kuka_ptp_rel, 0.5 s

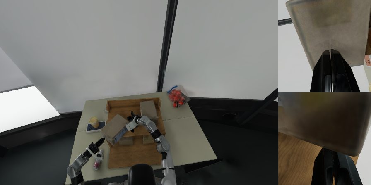R joints -99 -22 48 49 -11 -13 50, 428 77 273, 50 68 -54, 36 40 84, 0. L joints -1 66 39 9 11 -65 -32, 277 235 270, 76 -65 -8, 6 19 -98, 0. Camera -56 6 1043, 70 -3 -71, -5 -100 -1

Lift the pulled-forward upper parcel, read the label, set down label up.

R: PTP_REL {A1 3.25, A2 0.69, A3 -1.18, A4 -2.67, A5 1.72, A6 -2.93, A7 -4.41}
L: PTP_REL {A1 -6.94, A2 -3.34, A3 -2.12, A4 -0.25, A5 8.34, A6 0.37, A7 2.88}
